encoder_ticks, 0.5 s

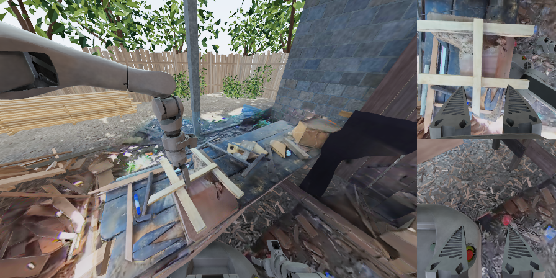R joints -87 -7 5 -101 4 -45 5, 228 -300 -178, 34 0 -94, 0 -100 0, 119. L joints -69 39 122 -106 -131 72 21, 422 147 291, 0 0 -100, -78 -62 0, 119. Base. Camera 46 23 748, 84 -1 -54, -1 -100 1
1058,1964,2108,898,2099,1541,2108,119,1259,2492,3431,841,561,2868,2283,119,0,0,2048

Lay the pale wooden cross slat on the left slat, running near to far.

1058,1964,2107,898,2099,1541,2108,119,1259,2492,3431,841,561,2868,2283,119,24,8,2032
